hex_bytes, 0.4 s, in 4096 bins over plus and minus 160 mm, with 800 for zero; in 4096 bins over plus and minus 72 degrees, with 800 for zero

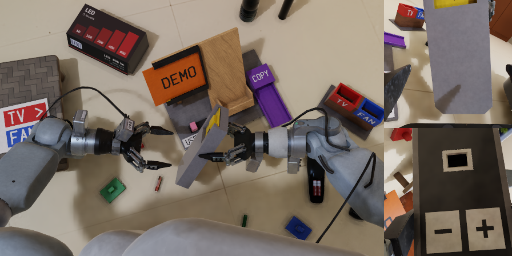R 25 990 213, -99 14 2, -10 -59 -80, 88. L -49 1013 204, 99 12 -7, -1 -47 -88, 101. Camera 1190, 0 97 25, 100 0 0

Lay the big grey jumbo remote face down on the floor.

78881D83B79C8087418A87FE8007FA800801800000
